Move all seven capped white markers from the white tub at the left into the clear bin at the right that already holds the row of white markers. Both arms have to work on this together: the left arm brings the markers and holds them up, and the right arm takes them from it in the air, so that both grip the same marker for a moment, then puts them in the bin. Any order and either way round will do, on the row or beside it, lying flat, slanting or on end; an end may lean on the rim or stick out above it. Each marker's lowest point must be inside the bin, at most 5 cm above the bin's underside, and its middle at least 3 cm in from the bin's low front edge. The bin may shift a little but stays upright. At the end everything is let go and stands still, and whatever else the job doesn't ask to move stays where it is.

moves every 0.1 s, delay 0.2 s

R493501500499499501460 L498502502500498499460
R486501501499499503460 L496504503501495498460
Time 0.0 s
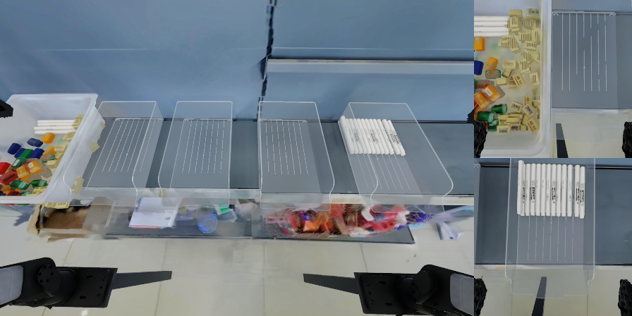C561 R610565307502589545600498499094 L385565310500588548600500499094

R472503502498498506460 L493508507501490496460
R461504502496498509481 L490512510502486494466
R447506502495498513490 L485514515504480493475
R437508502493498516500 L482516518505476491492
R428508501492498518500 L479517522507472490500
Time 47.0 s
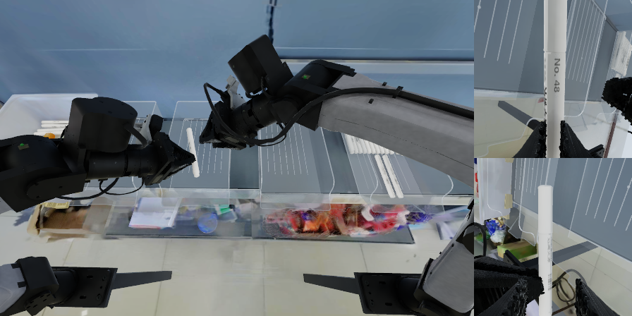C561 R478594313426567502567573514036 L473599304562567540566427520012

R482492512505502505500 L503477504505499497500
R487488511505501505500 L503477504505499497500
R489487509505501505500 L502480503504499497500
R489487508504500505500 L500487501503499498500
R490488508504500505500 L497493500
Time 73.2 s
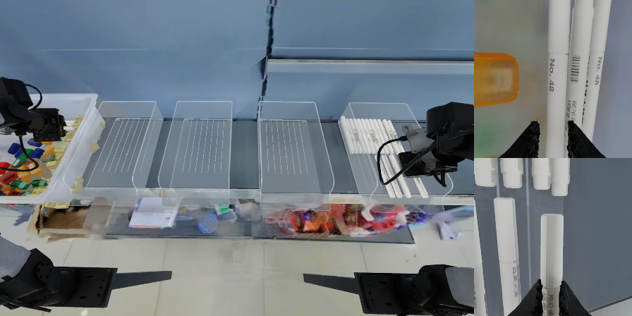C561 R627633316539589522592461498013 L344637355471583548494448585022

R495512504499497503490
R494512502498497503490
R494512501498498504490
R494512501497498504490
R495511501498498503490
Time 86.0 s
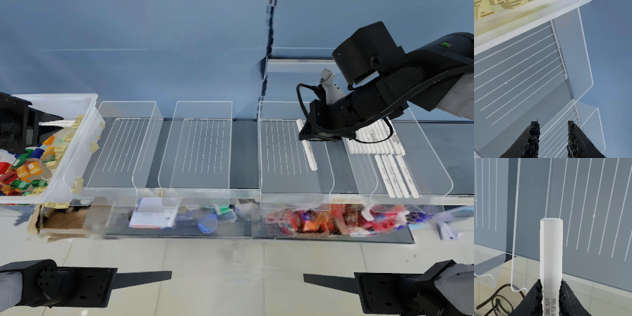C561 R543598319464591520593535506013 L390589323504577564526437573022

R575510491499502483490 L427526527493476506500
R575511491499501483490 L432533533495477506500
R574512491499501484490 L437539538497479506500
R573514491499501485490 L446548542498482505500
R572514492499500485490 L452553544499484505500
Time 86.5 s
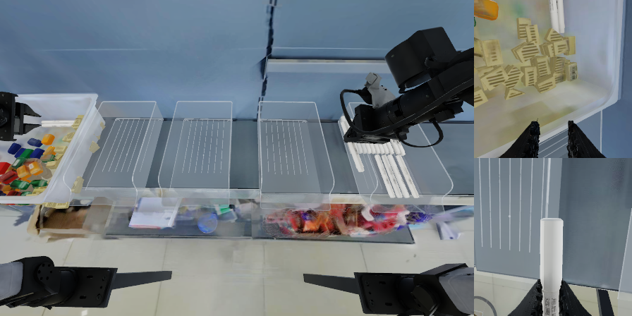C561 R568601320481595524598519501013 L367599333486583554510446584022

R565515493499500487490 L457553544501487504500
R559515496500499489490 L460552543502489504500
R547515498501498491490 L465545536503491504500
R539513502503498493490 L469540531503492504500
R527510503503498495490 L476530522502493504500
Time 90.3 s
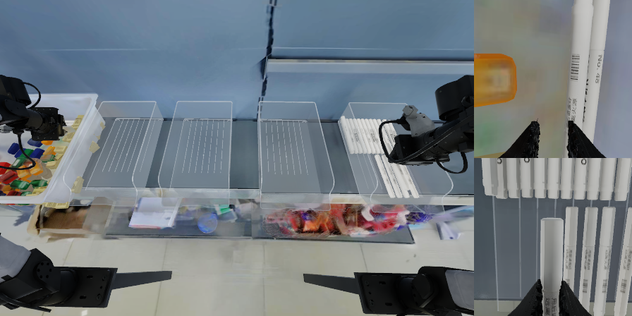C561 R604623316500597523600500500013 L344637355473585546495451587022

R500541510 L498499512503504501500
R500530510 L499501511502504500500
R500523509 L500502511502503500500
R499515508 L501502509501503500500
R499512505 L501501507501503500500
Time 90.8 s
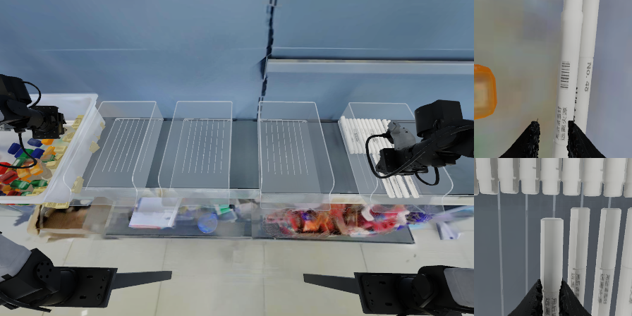C561 R604635317501597524600499500013 L343637358472583548496449586022

R498510503 L502502505500503499500
R498511500 L503502505500504499500
R498511499497501501490 L503502505500504499500
R498511499496501501490 L503502504500503499500
R498509498497501501490 L503502503
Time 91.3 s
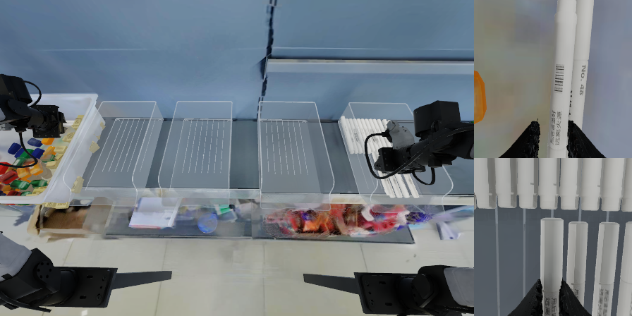C561 R605635319501596527600499499013 L342637359472583548496449586022

R498504499 L503502501
L502502501
L502502500
L502502500
L501502499
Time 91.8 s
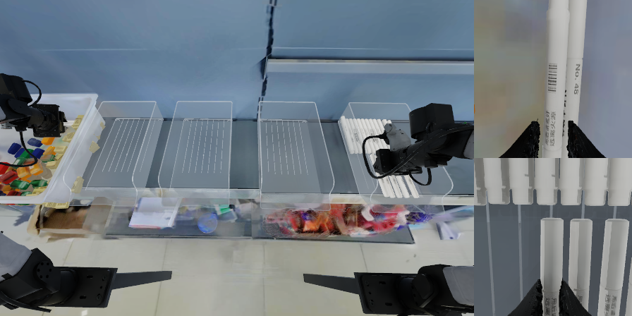C561 R605638318501597524600500498013 L343637360473583549498448586022

L501502499
R500500501500499500514 L501503499500500500494
R500500500500499500508 L501505500500500500494
R499500500500499500505 L500504500
L500504499
L501504499499500500491
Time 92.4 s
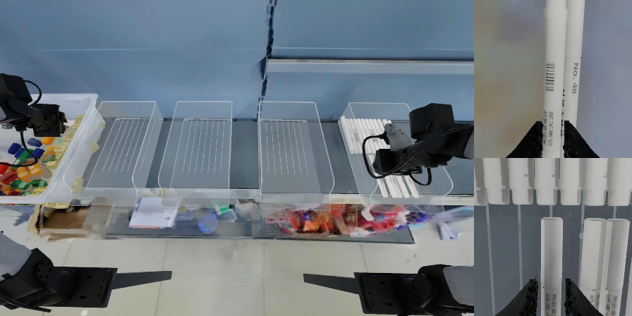C561 R605638318501597524600500498021 L343637360473582550498448585017

L500504499499500500491
L501503500500500500495
L501503500
L501503500
R500495500 L499497499
R500490500 L498491499
R500477500 L498475498
R500464500 L497460497
R500445501 L503438489500501500490
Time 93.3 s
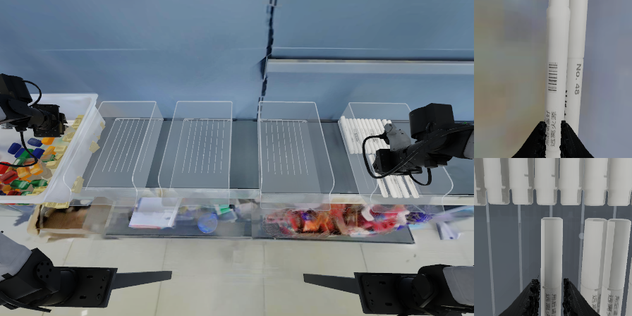C561 R605638318501597524600500498020 L343637360473583549498448586013

R499432499 L507418483
R496424494 L519406468504503502504
R493423488497499501500 L529400458507505502500
R475432482494498506517 L541409448507508501500
R457442478492497510517 L550429440504510500500
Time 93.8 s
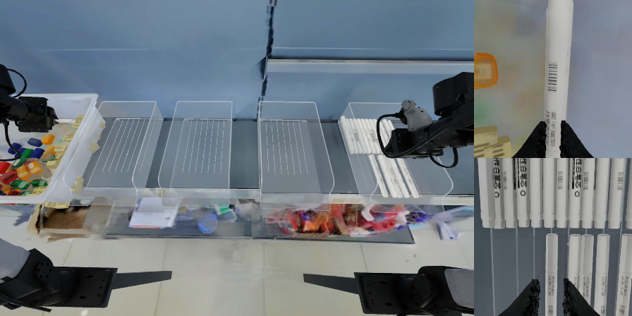C561 R605615324501595530600500498020 L346618354476584549499449586012

R438456475491496514510 L563453443502514498500
R429465474491497518500 L571466447501517497490
R426472475492498520500 L578473453503521497504
R426474478492499521500 L580474458505523497500
R425476482493499522500 L581477461506524497500
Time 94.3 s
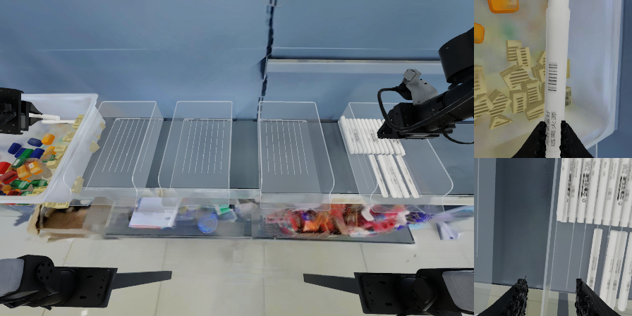C561 R587599322489596526599510506036 L366601337485582556511446583012

R424477485493499522500 L581479464507524497490
R424482487493499522500 L580483466507524497490
R424485488492498522500 L579485467507524496504
R423485492493499523500 L578486469508523495500
R421482498496499524500 L577487470508522494500
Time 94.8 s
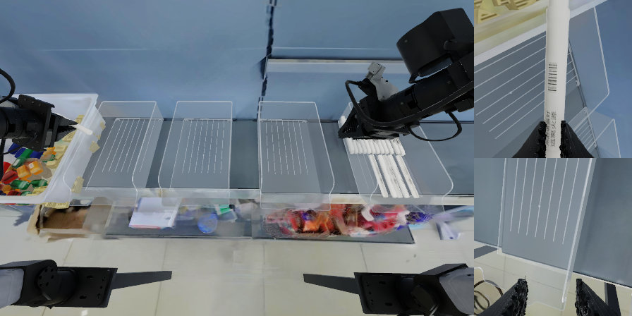C561 R558593317466592519594532512036 L399596326509579561536441572012

R419479501498499524500 L576487472509521494490
R418478503498498524500 L575484477510521493490
R417477504498498524500 L575482482512520492504
R417477505499498524500 L574480485513520491500
R416477504499498523500 L574483487512519491500
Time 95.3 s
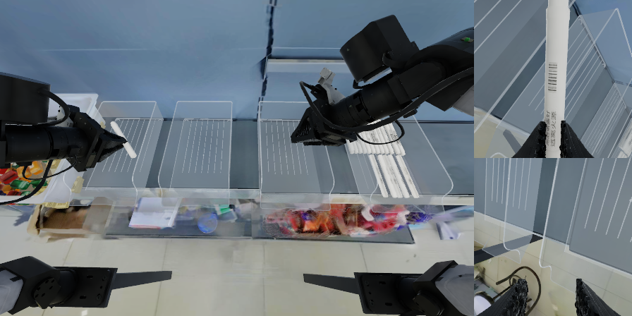C561 R529592313446583510584553514036 L433597314535577553558437553012

R416476504499498522500 L574487489511519491490
R416477507500499520500 L565486492510517491490
R417480508500499518500 L558481495511514490504
R422488509500500514500 L545474499511511489500
R428495510500501510500 L538469501511509489500
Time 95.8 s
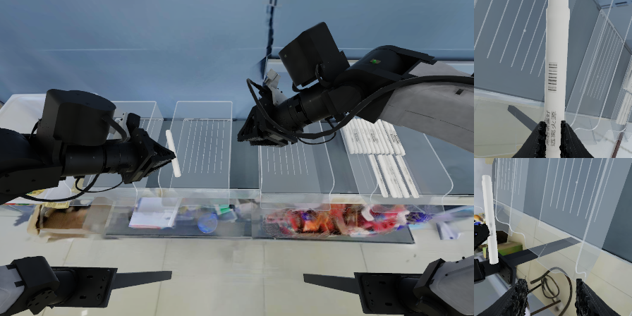C561 R499590313430571505571568516036 L462600306553573542568433530012

R441501510501501507500 L525466505511505489490
R452505510501502505500 L517465506510503490490
R467503510502503504500 L510467506509501492504
R475500510503503504500 L508469505508501493500
R483494509503503504500 L507470505508501493500
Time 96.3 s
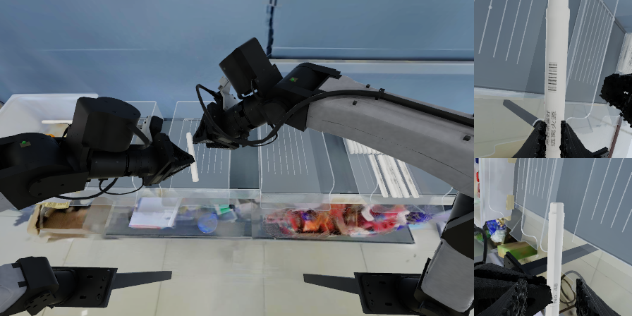C561 R475595313426567502566573516036 L471600304559570539568430522012

R487490508503503505500 L507472504508501493490
R490488508503502505500 L506475503507501494490
R491489507503502504500 L504479502505500495504
R492490506503501503500 L501482501504500496500
R492490506503501503500 L499487500503499497500
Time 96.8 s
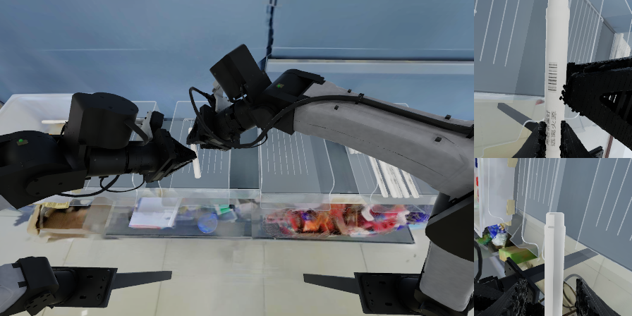C561 R472596314425566503566574515036 L474596305562566542565427519012

R493492505503501503500 L499494500
R495496502
R497499501 L499504500
R499501500 L499504500
L499504500
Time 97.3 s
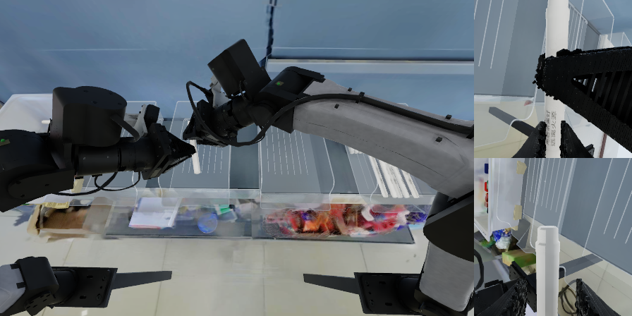C561 R470594316423564506564575516036 L474592306565562544563424516012

L499504500
L499504500
L499504500
L499504500
L499504500
L499504500
L499504500
L499504500
L499504500
L499504500
L499504500
L499504500
L499504500
L499504500
R501501500499500500471 L499504500
R501501500499500500471 L499503500
R501501500500500500485 L499504500
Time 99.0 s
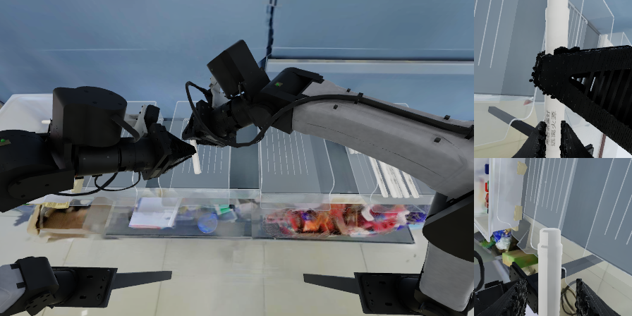C561 R470594316423564506564575516030 L474592305565562544562424516012

L499503500499500501490
L499503500
L499503500499500501504
L499503500
L499503500
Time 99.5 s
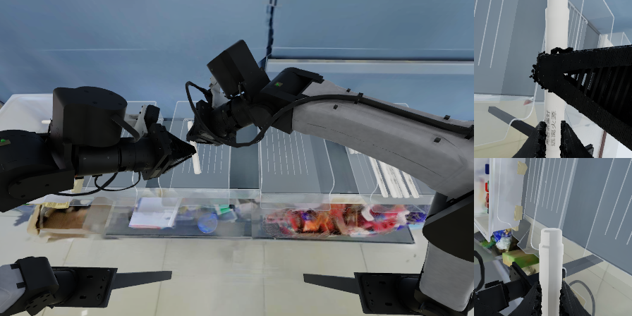C561 R470594316423564506564575516012 L474592305565562544562424516012

L500502499
L500502499
hold
hold
L499501499500500500514
L500500499500501500510
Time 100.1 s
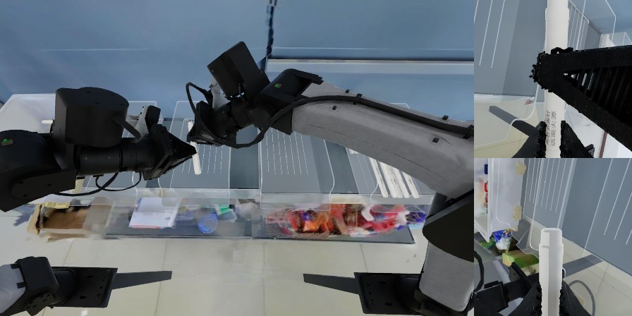C561 R470595316423564506564575516012 L474592305565563543563424517012

L499501499500500500505
L500499499
hold
hold
hold
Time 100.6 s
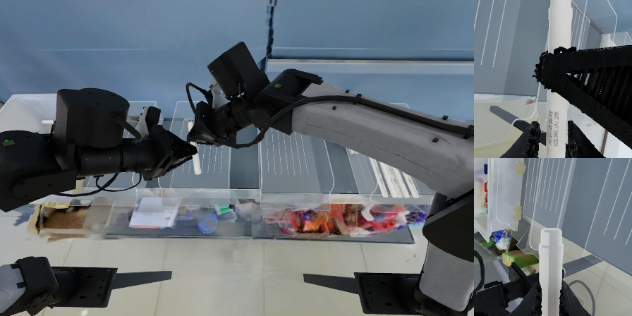C561 R470595316423564506564575516012 L474593305564563543563424517022

R506499500500500499490 L494495499
R511499500500501498490 L488492497500499500500
R523499500500501496490 L473489496499495501500
R533495499501502494490 L460484496499492501500
R548488501503502493490 L442483500499486501500
R558482503504503492490 L431486504497482502500
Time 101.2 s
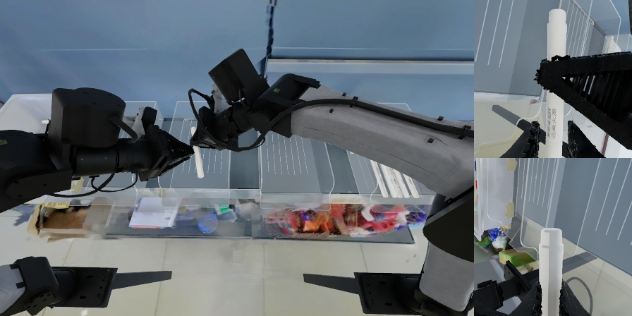C561 R472599315426567504567573514012 L470592305563564544563425519022

R567483502504503490490 L423494507495478503500
R572488501504503488490 L420499508494476504500
R575495498503503485490 L420503508493476505500
R577499496502503484490 L421504508492475505500
R577500496502503484490 L423504509493476504500
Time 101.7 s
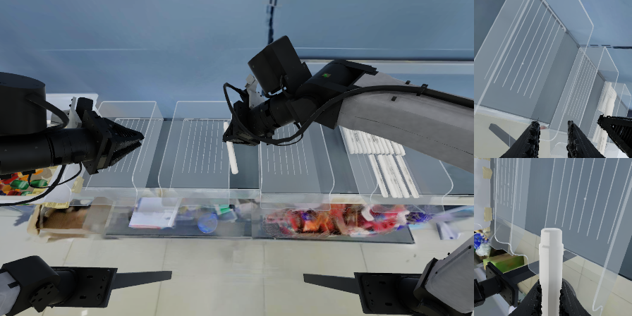C561 R493596317433574511575566512012 L442587311547566558556427538022

R578501495501502484490 L425501510494477504500
R578501494501502484490 L426497512496478504500
R577502493501502484490 L428494515497479504500
R577503491500501484490 L430494519497479504500
R577503491500501484490 L430496522497479505500
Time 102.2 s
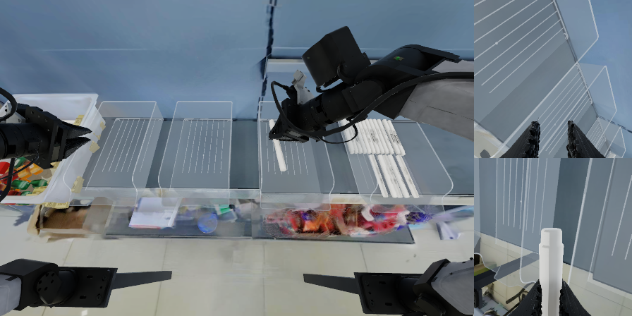C561 R521597319448583517585552508012 L409591317518575564539435565022

R577504491500501484490 L431500524497480505500
R576506489499501484490 L430501527497479505500
R575507488499500485490 L429504532499479506500
R574507488499500485490 L429505538500479507500
R574508488499500485490 L435512545503481507500
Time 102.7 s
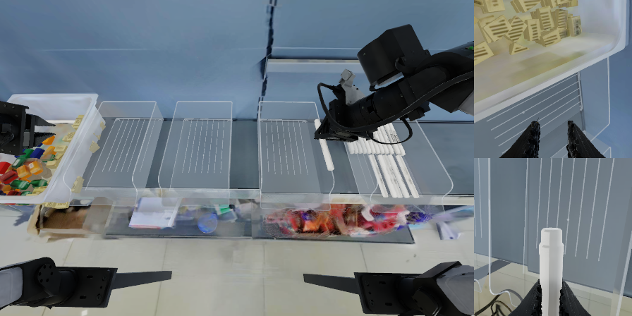C561 R552599321465591523593536502012 L378598325495582557516445582022

R572508488499499486490 L440518550504483507500
R571510487498499487490 L449527554505486506500
R569512487498499487490 L454531557506488506500
R563514487498498488490 L458531557507490506500
R556514488498497490490 L461531556508492506500
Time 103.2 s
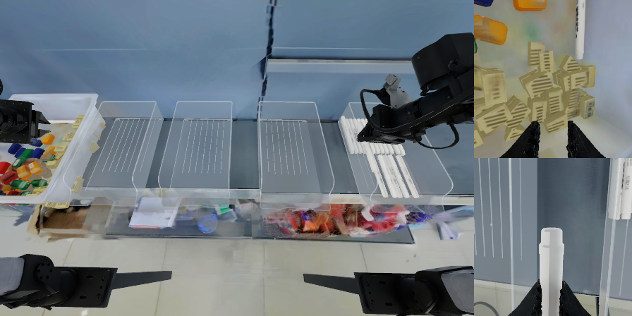C561 R578603322478594526597523497012 L360613338483585549504451587022

R545512492499496493490 L465524551509494506500
R537511495500496494490 L469519546509495505500
R525509498501496496490 L475509536508496505500
R517509499501496497490 L479502530508496504500
R510506499500497498490 L483494522507497504500
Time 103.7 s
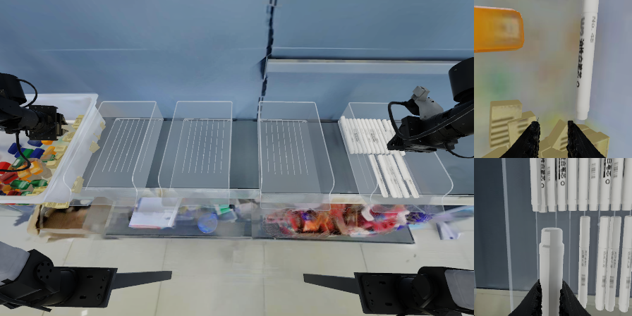C561 R598609320488596524599514495012 L350632353478585548500451587022

R506503499 L486491517506497503500
R503502498 L488490513505497503500
R503502498 L489491511504497503500
R503502497 L489492510504497503500
R503502497 L489492510503498502500
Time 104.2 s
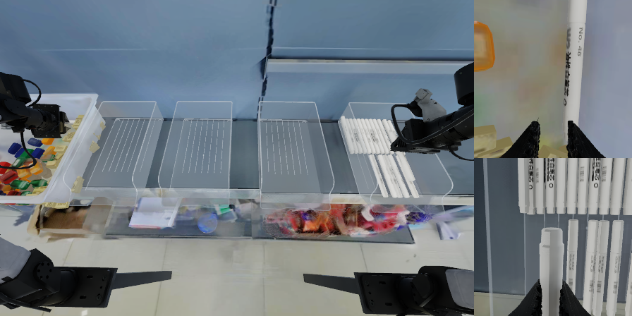C561 R601611320489596526599512498012 L348633357477583550499448585022

R502502497 L491493509503498502500
R501502497 L494496505
R500502498 L498499501
R500502498
R500502498
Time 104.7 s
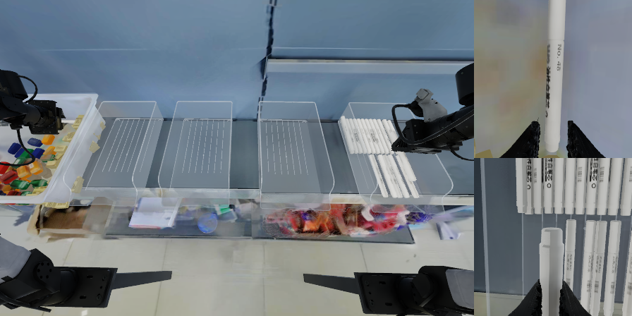C561 R602611320489596526599511499012 L346631359474581553499445584022

R500501498
R500501498
R500500498
R500500498
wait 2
R498509499 L499505503500501500500
R497518499 L497508506500502500500
R495533498 L496510509
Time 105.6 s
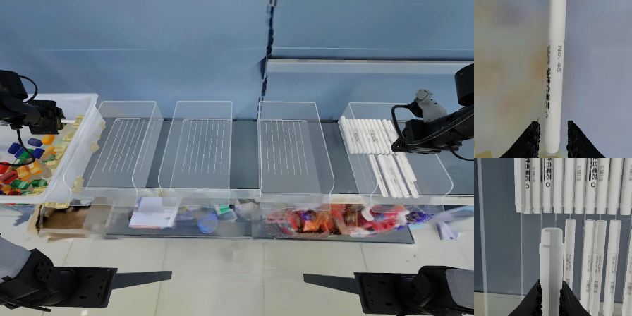C561 R602611320489596525599511499012 L346632359473581552499445584022

R494540502 L496508510500503500500
R493543508504500500490 L496504510501503500500
R493542513506501500490 L497502509502503500500
R493536516508500500490 L498501507502503500500
R493531517508501500490 L499502506501503500500
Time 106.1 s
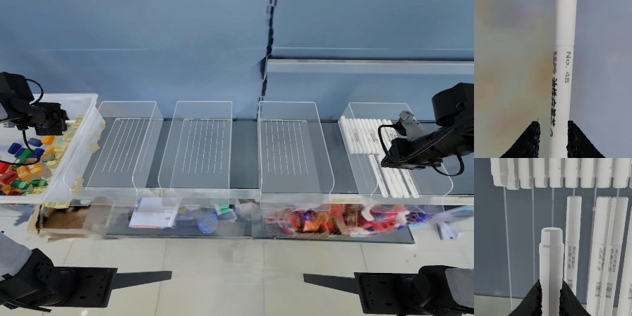C561 R601626315488598517599512498012 L344636361474582551498447585022

R494520518509501500490 L499501507501503500500
R494514517508502500490 L500502506501503500500
R495506515507502500490 L500502506501503500500
R496502513506502500490 L500502506501503500500
R497500510505502500490 L500502506501503500500
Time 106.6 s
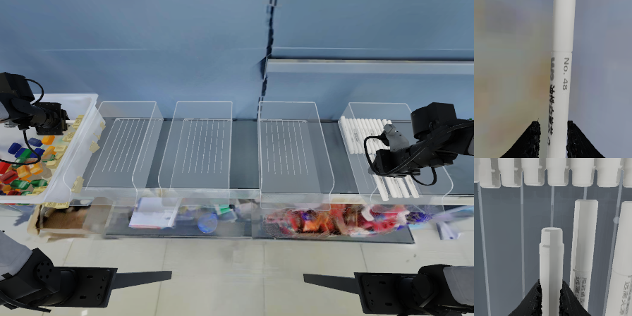C561 R600637316489597519599512499012 L344637362474582551498446584021

R496500508504502500490 L501502505501503500500
R496501507503502500490 L501502505501503500500
R496501506503501500490 L501502505501503500500
R497501505 L501502505502503500500
R499501503 L501501505502503500500
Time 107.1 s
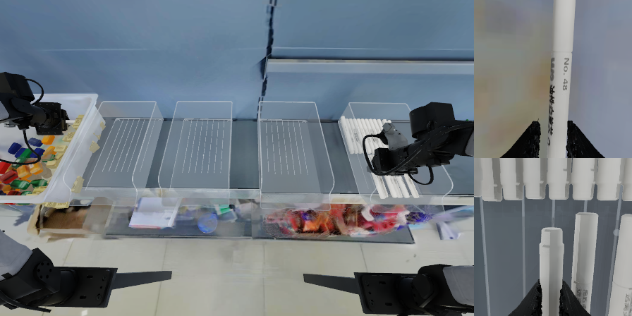C561 R599637318489597522599512499012 L343637362474582551498447585021

R500500502 L501502505502503500500
L501501505502503500500
L501501505501503500500
L500501505
L500501505
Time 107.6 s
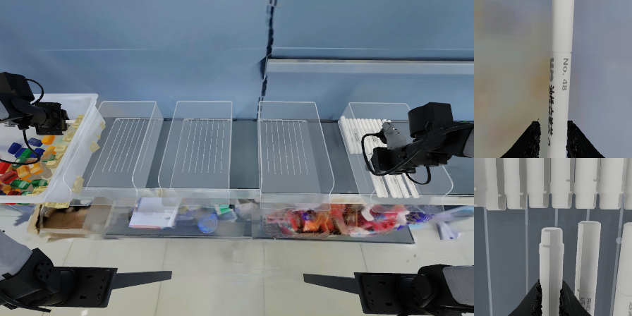C561 R599637319489596524599512498012 L343637362474582551499447585021

L501502504
L501501503
L501502503
R499500500500500500514 L502503500502501500495
R499500500500500500508 L502504497502501500495
R500500500500500500506 L502504497
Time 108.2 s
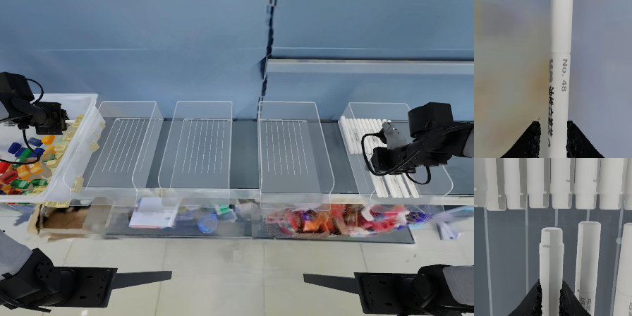C561 R599637319489596524599512498013 L343637363473582551500447585020

L503504496
L504504496500502499492
L504504496500502499492
L505505494
L505505494
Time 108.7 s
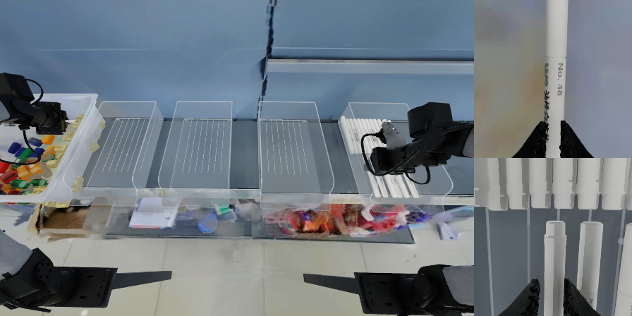C561 R599637319489596524599512498020 L342637363473580553500445583012

L504505494
R500495500 L503498494498502498504
R500490500 L502492494
R500478500 L502476493
R501466500 L501461492
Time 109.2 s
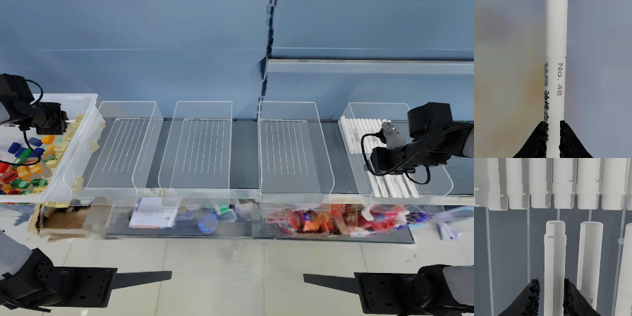C561 R599637319489596524599512498020 L342637363473580554500444583012

R502447501 L507439483
R503432501 L513418477500502499500
R502421498 L524407465502504500500
R502419492 L534409455503506500500
R485427486496498505517 L545426443501509499500
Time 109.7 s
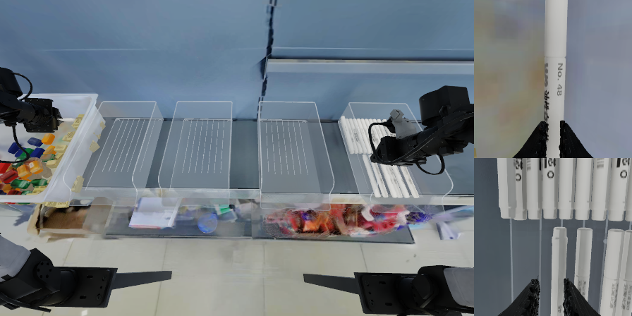C561 R599622322489596527599512499020 L344623359475581553500445584012

R468436480494497509517 L553448433497510497500
R447450477493495513509 L566466436496515496500
R431458476494494517500 L576475442497519495500
R424465478494495519500 L583480449499523495500
R424467481495496520500 L586483454500524495500
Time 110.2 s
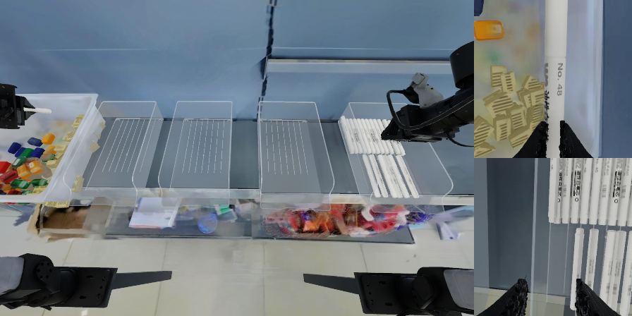C561 R588601322482595525598517504036 L361599340481578560510441580012

R424468484496497521500 L587487458501525495500
R424470487497498521500 L587489460501526495500
R423474488496498521500 L585492462501526495500
R423476491496497522500 L584493463501525495500
R421476497498497522500 L583495463501525495500
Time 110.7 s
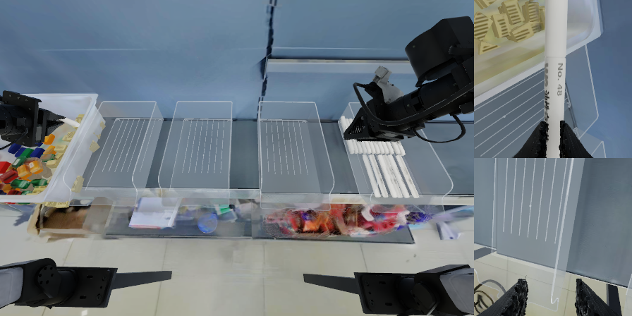C561 R562595317464592518593534509036 L391594329503575566531437571012

R421477501499497522500 L582496464502524495500
R419475503500497523500 L579496466502523494500
R418473504500497523500 L578494469503522494500
R418472505501497523500 L576491475505521493500
R417472505501497523500 L577489478507521493500
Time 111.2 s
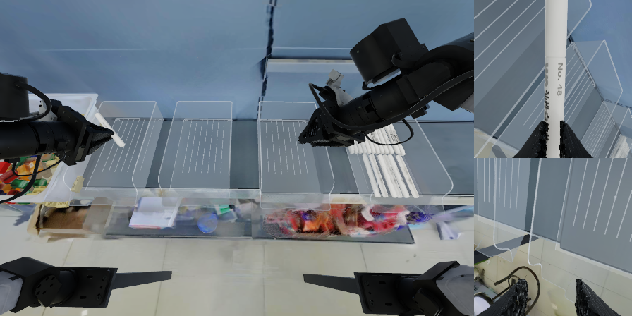C561 R531593313445583510584554512036 L429595316533574559554434552012

R417472505501497522500 L576492481506521493500
R416472506501497522500 L575496483506521494500
R416474508502497519500 L566494487505518494500
R417476508502498517500 L559488490506516493500
R423484509502498514500 L546482494507512493500
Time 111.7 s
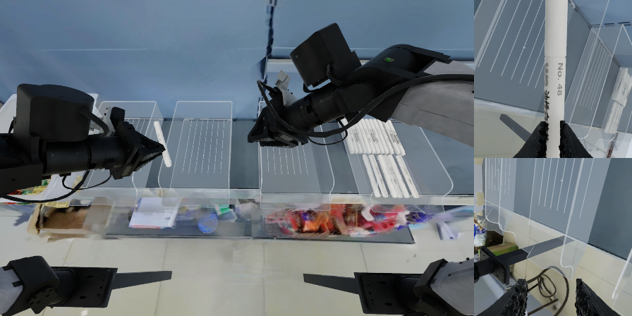C561 R504591313433574506574566513036 L458596308553570548564430531012

R430491509502500511500 L538476497507510492500
R443497510503501508500 L525474499507507493500
R453500511503501507500 L516475500506504494500
R466497510504501506500 L510478500505503495500
R473493511504501506500 L508479499504502496500
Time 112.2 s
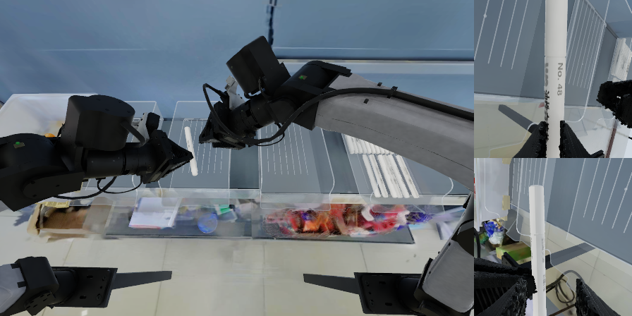C561 R477596313427568502568572514036 L471598306561567543566427521012

R482487509505501506500 L508480499504502496500
R486483508505501506500 L507480499503502496500
R489482506505500506500 L505483499503502497500
R489483505505500506500 L503488499502501498500
R490484505504500505500 L501493498
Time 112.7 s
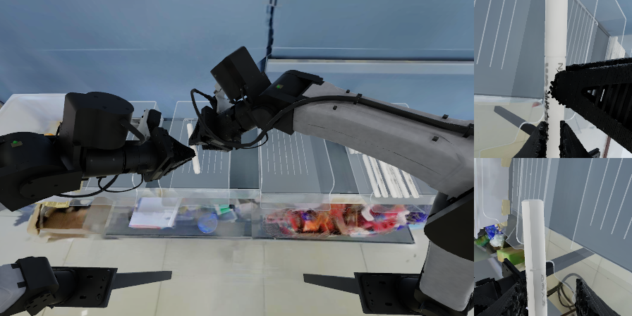C561 R473598315426568503567573513036 L473595306563565544564425518012

R490484504504500505500 L500495498
R492485504504499505500 L499496499
R494491503503499503500 L499496499
R497496501 L499496499
L499497499
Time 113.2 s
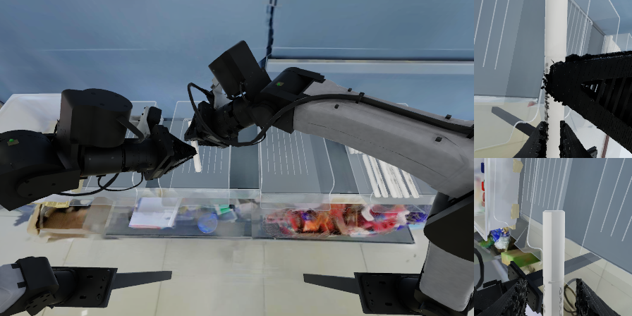C561 R471595316424565505565575515036 L474594306563564544564425517012

hold
R500503500
R500503500 L499502499
L499502499
L499502499
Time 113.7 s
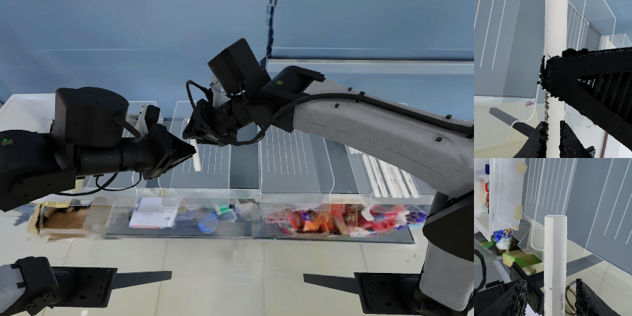C561 R470594316423564506564575515036 L474592306564563544563424517012

L499502499
L499502499
L499502499
L499502499
L499502500
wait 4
R501499500500500500471
R501500500500500500471
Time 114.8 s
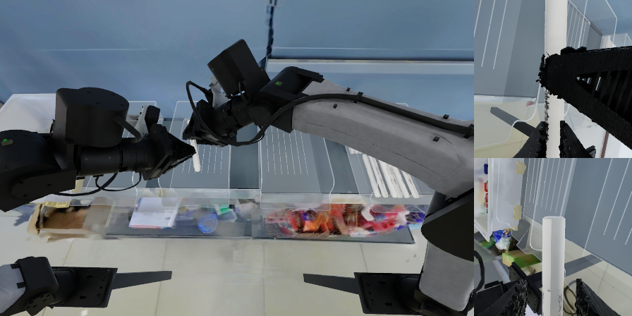C561 R470594316423564506564575516036 L474593306564563544563425517012

R501499500500500500486
hold
hold
R500499499500500501495
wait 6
L500501500500500500514
L501500500500500499510
